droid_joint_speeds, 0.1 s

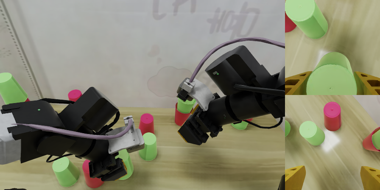R joints 50 63 52 -45 0 0, 186 -91 172, 36 43 -83, 76 -65 0, 66. L joints -53 61 37 -38 11 21, 127 91 99, 13 -48 -87, -97 -24 -1, 47. Camera -84 56 544, 70 -6 -71, -6 -100 2

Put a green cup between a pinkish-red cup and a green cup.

[0.00, 0.00, 0.00, 0.00, 0.00, 0.00, 0.29, 0.01, 0.05, -0.09, 0.11, 0.01, 0.00, 0.61]
